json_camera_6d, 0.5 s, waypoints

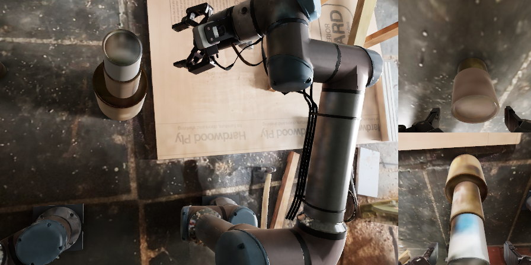R -58 -204 669, -82 10 56, 3 99 -14, 87. L -728 -228 879, 31 -4 95, -28 -96 6, 88. Camera 1118, 27 -14 -95
{"right": {"position": [-0.058, -0.204, 0.669], "rotation": [0.569, 0.094, 0.817, 0.033, 0.990, -0.136], "gripper": 0.087}, "left": {"position": [-0.728, -0.228, 0.879], "rotation": [-0.909, 0.287, 0.303, -0.283, -0.957, 0.055], "gripper": 0.088}}

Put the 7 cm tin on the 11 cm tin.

{"right": {"position": [-0.058, -0.204, 0.669], "rotation": [0.569, 0.094, 0.817, 0.032, 0.990, -0.137], "gripper": 0.088}, "left": {"position": [-0.728, -0.234, 0.901], "rotation": [-0.909, 0.287, 0.302, -0.283, -0.957, 0.058], "gripper": 0.088}}
